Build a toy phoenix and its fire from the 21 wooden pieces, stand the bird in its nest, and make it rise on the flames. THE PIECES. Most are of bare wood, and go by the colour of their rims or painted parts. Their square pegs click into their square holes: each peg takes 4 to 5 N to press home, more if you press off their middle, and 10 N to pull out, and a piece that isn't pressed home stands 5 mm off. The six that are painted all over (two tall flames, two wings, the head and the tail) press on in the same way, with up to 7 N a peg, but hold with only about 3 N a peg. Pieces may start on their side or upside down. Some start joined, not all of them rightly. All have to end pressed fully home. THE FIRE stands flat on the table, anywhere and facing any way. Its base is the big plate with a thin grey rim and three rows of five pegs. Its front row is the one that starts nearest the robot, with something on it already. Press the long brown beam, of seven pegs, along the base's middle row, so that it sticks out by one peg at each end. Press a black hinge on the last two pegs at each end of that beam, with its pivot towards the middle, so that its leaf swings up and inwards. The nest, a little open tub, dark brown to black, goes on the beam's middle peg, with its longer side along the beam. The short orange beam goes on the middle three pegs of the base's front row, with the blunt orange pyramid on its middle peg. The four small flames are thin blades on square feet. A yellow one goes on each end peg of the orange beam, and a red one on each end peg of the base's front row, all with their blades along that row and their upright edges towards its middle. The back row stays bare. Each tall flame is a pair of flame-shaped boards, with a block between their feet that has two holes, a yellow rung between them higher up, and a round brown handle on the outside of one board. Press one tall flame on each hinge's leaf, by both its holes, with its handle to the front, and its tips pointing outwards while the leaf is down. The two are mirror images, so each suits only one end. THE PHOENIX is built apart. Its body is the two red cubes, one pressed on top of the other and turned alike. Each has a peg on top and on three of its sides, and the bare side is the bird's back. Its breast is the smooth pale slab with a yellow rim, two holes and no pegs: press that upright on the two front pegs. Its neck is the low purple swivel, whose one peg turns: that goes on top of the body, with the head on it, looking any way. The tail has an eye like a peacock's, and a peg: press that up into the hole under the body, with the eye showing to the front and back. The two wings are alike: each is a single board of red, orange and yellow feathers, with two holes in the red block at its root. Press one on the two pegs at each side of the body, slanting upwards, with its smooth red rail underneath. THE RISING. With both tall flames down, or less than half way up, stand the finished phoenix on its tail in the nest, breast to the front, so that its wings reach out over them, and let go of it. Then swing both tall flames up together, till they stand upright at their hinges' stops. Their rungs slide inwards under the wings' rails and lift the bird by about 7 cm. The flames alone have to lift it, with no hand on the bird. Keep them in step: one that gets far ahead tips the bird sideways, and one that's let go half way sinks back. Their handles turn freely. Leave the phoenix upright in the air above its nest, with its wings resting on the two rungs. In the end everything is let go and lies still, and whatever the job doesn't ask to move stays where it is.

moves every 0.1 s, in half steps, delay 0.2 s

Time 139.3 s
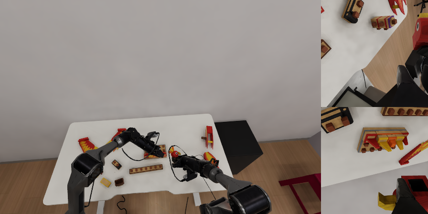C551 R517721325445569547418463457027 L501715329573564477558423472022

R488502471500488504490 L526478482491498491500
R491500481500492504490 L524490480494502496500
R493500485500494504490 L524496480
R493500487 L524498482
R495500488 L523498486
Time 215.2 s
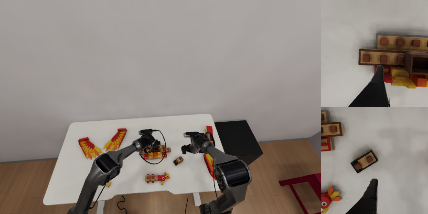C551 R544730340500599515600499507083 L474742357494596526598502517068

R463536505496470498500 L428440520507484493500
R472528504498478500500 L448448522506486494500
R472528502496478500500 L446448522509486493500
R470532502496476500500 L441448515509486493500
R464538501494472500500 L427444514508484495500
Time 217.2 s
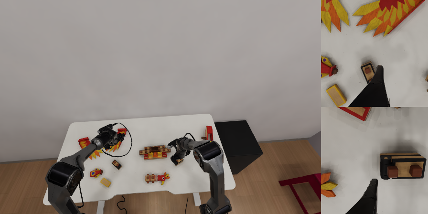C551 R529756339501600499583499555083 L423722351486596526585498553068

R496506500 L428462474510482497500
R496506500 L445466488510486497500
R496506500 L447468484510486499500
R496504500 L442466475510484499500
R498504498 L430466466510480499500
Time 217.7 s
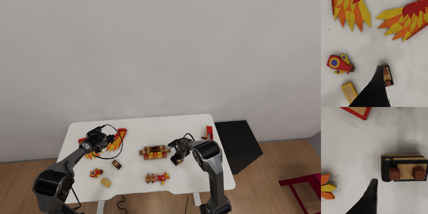C551 R529757339501600500583500555083 L411720345484595526579497561068

L447468480510484499500
L452472476510484499500
L448472468512484499500
L439472457512480499500
L452474472510484499500
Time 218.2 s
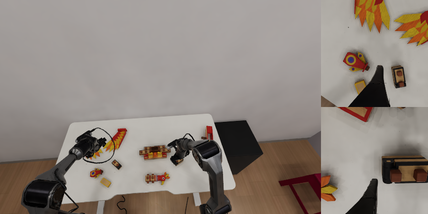C551 R529757339500600500583500555083 L400718337481595525572496569068

L460476477510486501500
L464476477510488501500
L466478475510486501500
L468478479510488501500
L475480488510490501500
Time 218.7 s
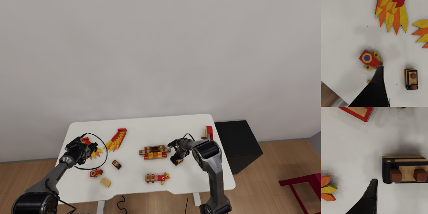C551 R528757339500600500583500555083 L392717328478594525565495576068

L479480492510492501500
L482480495510494501500
L484480495508494499500
L484480495508494499500
L484480495508494501500
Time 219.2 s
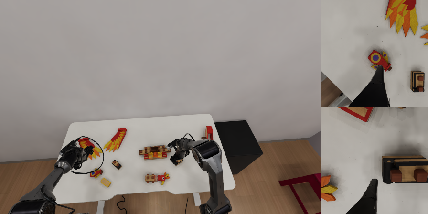C551 R528757339500600500583500555083 L388717324476594524561495579068

L486482495508494501500
L492482499508496499500
L494482506508498499500
L495480510508498501500
L497480510508498501500
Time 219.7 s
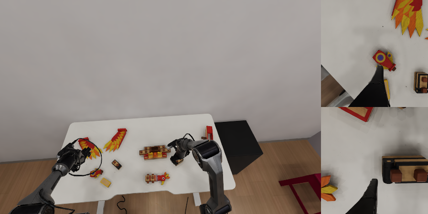C551 R528757339500600500583500555083 L386717321475594524559495581068

L497482510508498499500
L495482510508498499500
L497484510506500500500
L499488508
L499490508
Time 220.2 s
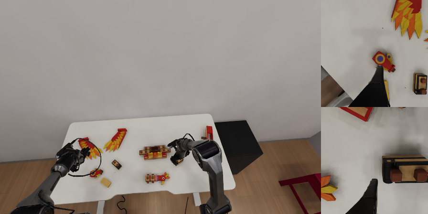C551 R529757339500600500583500555083 L386716322475593525558493581068

L502494506
L502496504
hold
hold
hold
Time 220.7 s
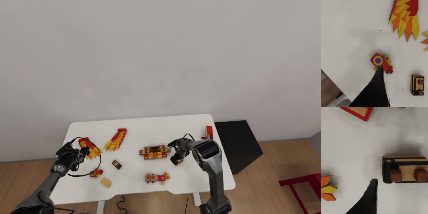C551 R529757339500600500583500555083 L386714323475593527558492581068

hold
R500516502
R500528502
R500530502
R498528504
R498524504
R500520504
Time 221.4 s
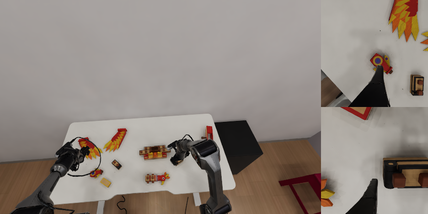C551 R529762338500600499583500555083 L386714323475593527558492581068

R498518504
R498510504
R498510504
R498512504
R498514504
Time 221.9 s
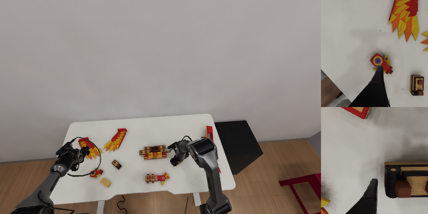C551 R529765338500600499583500555083 L386714323475593527558492581068

R498508504
R498502506
R498500506
R498500506
R498498506
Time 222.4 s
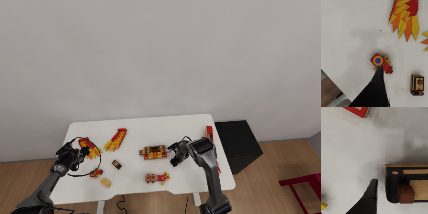C551 R529767338500600499583500555083 L386714323475593527558492581068

R498498506
R498498506
R498498506
R498498504
R498498504
R500498504
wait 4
R500500500500500500460
R500500502500500500460
R500500502500500500460
R500500500500500500460
R500500498500500498460
R500500498500500498460
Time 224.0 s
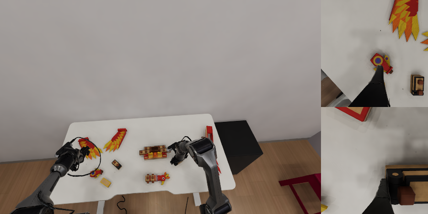C551 R528767339500600500583500555063 L386714323475593527558492581068

hold
hold
hold
hold
R502480498 L511508509496514502516
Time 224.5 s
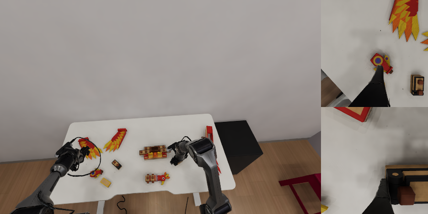C551 R528767339501600500583500555063 L386714323475593527558492581068

R504460496 L524514520490530505516
R498434506504504504490 L530522522486540505508
R491422511508508505490 L532526523486542505500
R493436507506510504490 L523522514490532503500
R482448519504518504490 L523520514492530501500
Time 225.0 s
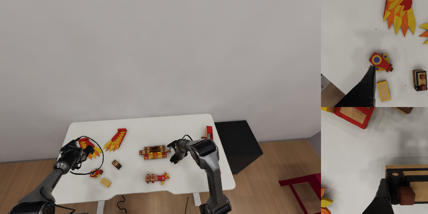C551 R527759341499600504583499555063 L390717325477594525571498570084

R469452534502524504490 L523520516492530501500
R458450545504528506490 L525522518492532501500
R452450554504532506490 L527524518492534501500
R448456554500536506490 L529526518492536501500
R456468543498532504490 L525524518492532501500
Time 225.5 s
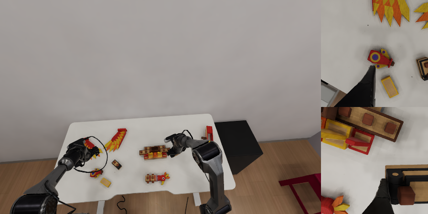C551 R521749349496600508591500542063 L394720327481596522584504553084

R453482540492534501490 L527526518492536501500
R447492540488538499490 L531530518492540501500
R454522526484534495490 L537534519490546501500
R463550509481528492490 L539536519490548499500
R483564493485516493490 L539536517490548499500
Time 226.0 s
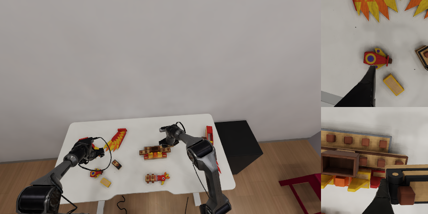C551 R509745360497600506598502518063 L400726330486597519595508529084

R497564484488508495490 L539536515490548499500
R501538488494504498490 L539538515492548501500
R500518496 L539538515492548501500
R500506498 L539540513492548499500
L539542511492548499500
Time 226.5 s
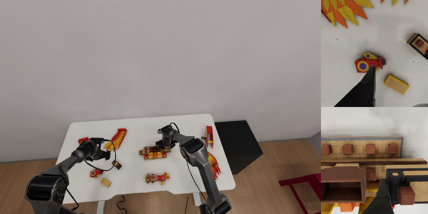C551 R507755358501600498599500511063 L408733332492599515600509496084

L539544511490548499500
L539546509490548499500
L540548507490548497500
L540552505490548497500
L534554503490544497500
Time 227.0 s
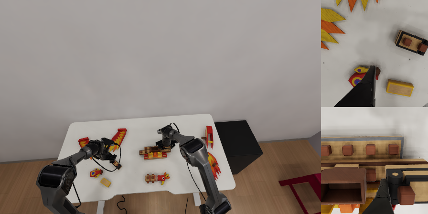C551 R507755358500600499599500511063 L415742333497600508593506463084

L528552502492536499500
L522546502492526499500
L516536501494520500500
L510530503496512500500
L506526502498506498500
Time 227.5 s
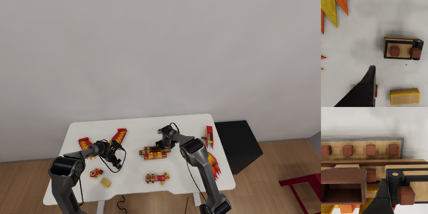C551 R507755358500600499599500511063 L421751333499600501581501442084

L504524502
L502522502
L500522502
L500522502500502500500
L500520500
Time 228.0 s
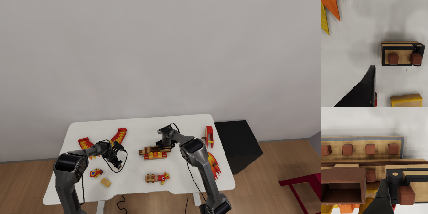C551 R507755358501600499599500511063 L422755333500600500580500439084

L500514500
L500508502
L500506502
L500506502
L500504502
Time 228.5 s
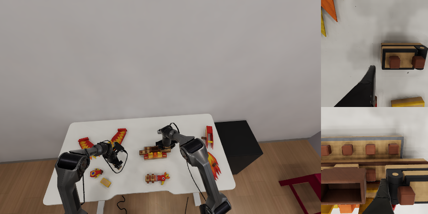C551 R507755358501600499599500511063 L422757333500600499579500439084

hold
hold
hold
R498504494 L498518498
R497506488502500502490 L498534498
R497504488 L498530498
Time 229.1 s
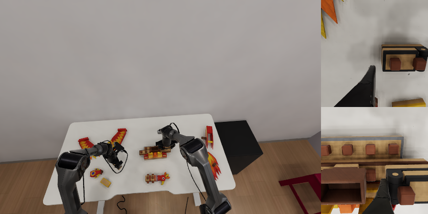C551 R508756358501600498599500511063 L422758333500600500579500439084

R496498496 L498530498
R496496500 L496528496
R496496500 L496528496
R496496500 L496524496
R496496500 L496522496
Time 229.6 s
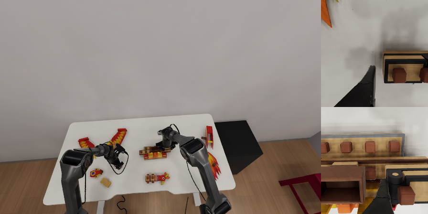C551 R508757357500600499599500510063 L422765334500600500579500439084

R496496500 L496518496
R498498498 L496510498
R500502498 L496504498
R502506498 L496500498
R502512498 L496500498
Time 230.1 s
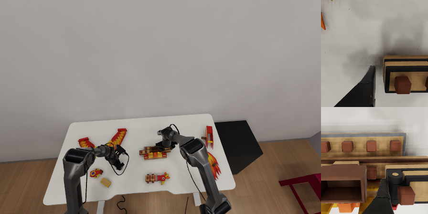C551 R507757356500600499599500511063 L422768334500600500579500438084

R500510498 L496500498
R502510498 L496500498
R502508496 L496500498
R502508496
R502508496
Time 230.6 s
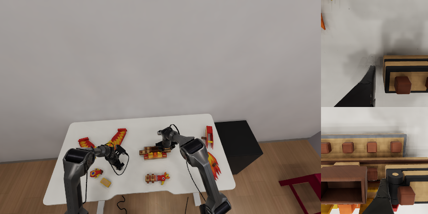C551 R507757357499600500599501511063 L422768334500600500579500438084

R502508496
R502508496
R502506496
hold
hold
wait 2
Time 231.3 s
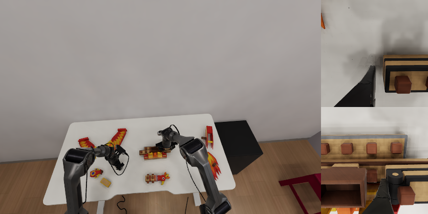C551 R507758356499600500599501511063 L422768333500600500579500439084

hold
R505518490496500498490 L500500500500500500460
R510536481492500495490 L500500500500500500460
R516546471489500493490 L500500500500500500460
R523556460483500491490 L500500500500500500460
R528564450479500488490 L500500500500500500460
R533570442477500486490 L500500500500500500460
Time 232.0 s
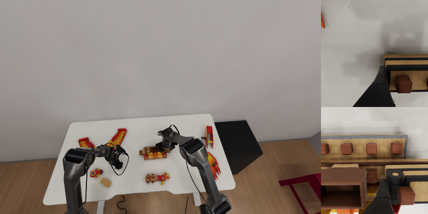C551 R507759356499600500599501510063 L422768333500600500579500439063

R535570437477500486490
R537576433473500484490
R537574433475498484490
R537572435475498486490
R537574435475498486490
R537574435475498484490
R528556450481500488490
R521544464485500491490
R517538469489498493490
R514530477491498493490
R510524481492500495490
R507520485494500496490
R510524481492500495490
R509520485492498495490
R507514489494498496490
R505512490496498498490
R502508494
R500504498498500498490
R500502498
R500504498
R500504498
R500504498
R500504496
R500504498
R500504498
R500504498
R500504498
